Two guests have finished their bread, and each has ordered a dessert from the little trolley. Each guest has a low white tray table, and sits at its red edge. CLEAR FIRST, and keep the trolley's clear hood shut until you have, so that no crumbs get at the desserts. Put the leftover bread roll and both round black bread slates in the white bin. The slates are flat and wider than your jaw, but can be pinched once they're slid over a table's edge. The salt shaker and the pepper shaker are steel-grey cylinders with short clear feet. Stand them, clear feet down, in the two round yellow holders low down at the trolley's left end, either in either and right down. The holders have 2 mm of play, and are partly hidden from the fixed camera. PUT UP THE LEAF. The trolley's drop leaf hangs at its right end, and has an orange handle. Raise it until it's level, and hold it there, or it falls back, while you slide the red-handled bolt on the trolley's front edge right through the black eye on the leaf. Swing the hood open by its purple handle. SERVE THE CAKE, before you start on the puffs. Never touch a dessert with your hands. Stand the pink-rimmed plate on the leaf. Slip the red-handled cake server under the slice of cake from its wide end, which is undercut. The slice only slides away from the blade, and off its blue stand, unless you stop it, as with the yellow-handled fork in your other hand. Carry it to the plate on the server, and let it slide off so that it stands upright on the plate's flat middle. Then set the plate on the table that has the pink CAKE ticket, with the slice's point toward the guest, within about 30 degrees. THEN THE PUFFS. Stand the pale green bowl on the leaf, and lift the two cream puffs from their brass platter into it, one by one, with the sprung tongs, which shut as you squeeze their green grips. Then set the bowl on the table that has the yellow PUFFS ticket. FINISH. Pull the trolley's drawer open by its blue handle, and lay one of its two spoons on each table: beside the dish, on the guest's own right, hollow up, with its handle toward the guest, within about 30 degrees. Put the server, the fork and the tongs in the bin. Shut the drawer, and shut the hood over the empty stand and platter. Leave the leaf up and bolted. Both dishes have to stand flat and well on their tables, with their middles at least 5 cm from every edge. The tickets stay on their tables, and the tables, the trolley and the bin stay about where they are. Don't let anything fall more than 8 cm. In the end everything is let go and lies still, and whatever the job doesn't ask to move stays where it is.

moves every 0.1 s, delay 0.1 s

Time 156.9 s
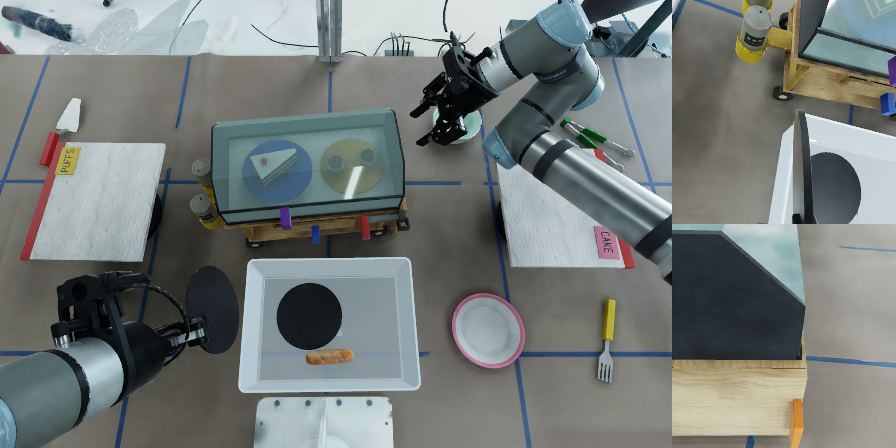C570 R541669366442581494489500599070 L450644262524591534593469517006

L581551505494503477495
L578549506494504476495
L574546507495505476495
L569542508495505476495
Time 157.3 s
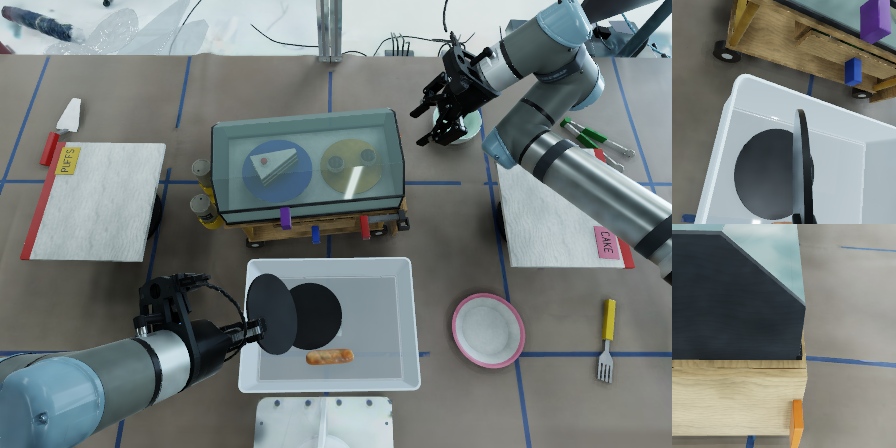C570 R541669366442581494489500599070 L470656263542586529586452517006

L563538509496506477495
L557534510497506478495
L550530510497506479495
L543526510498506480495
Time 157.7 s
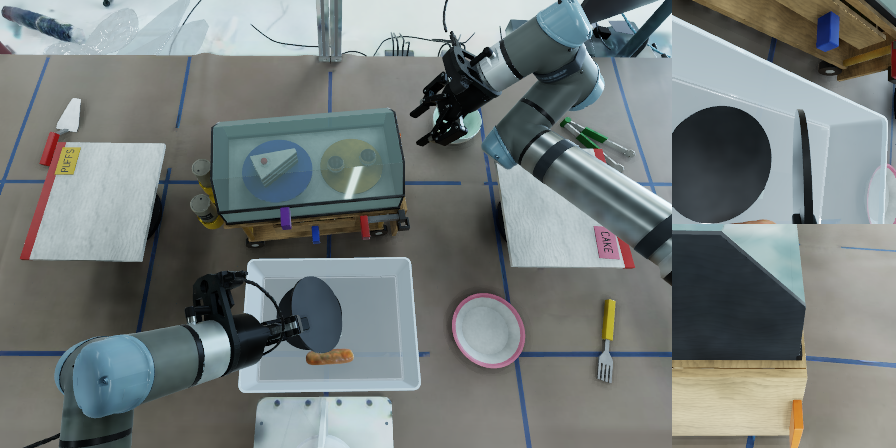C570 R541669366442581494489500599070 L488666265561576522575435515006

L536522509498506481495
L530518508499506483495
L524515507499506485495
L518512506500505487495
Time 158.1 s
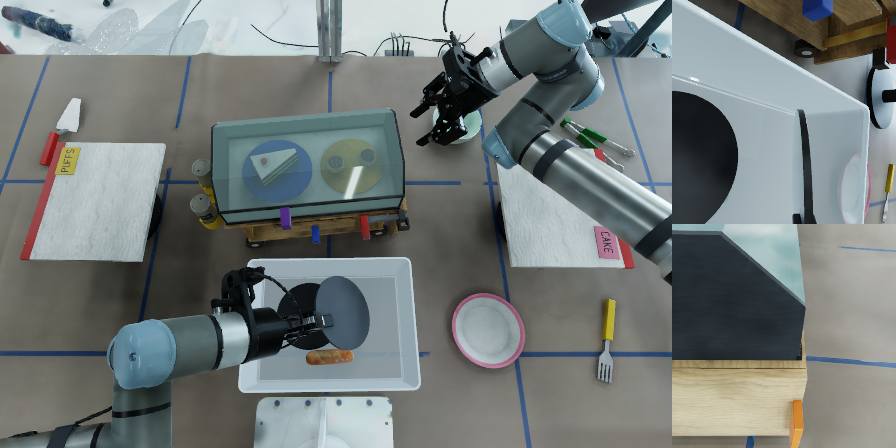C570 R541669366442581494489500599070 L497672266573566518564425513006

L513509506500504490495
L509506505500503493495
L505504504500502496495
L502503503
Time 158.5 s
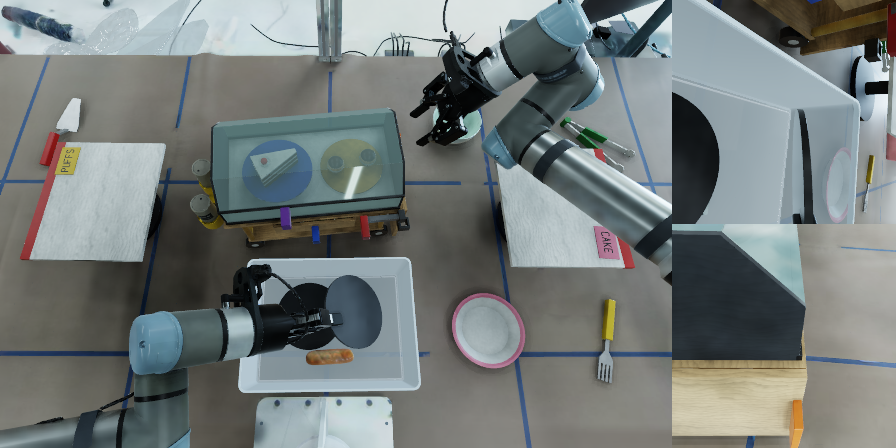C570 R541669366442581494489500599070 L500673267578560516559420512006

L501502502
L500501502
hold
hold
